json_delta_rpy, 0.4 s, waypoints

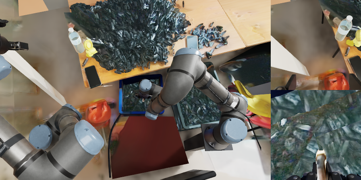R 347 -64 367, 8 -1 -100, -11 -99 0, 17. L 373 542 1021, 48 1 -88, 1 -100 -1, 88. Camera -142 19 1722, 38 -1 -92, -3 -100 0

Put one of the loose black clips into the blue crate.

{"right": {"position": {"x": 3.3, "y": 12.0, "z": -87.0}, "rotation": {"roll": -0.2, "pitch": 0.0, "yaw": 0.0}, "grip": 0.00}}
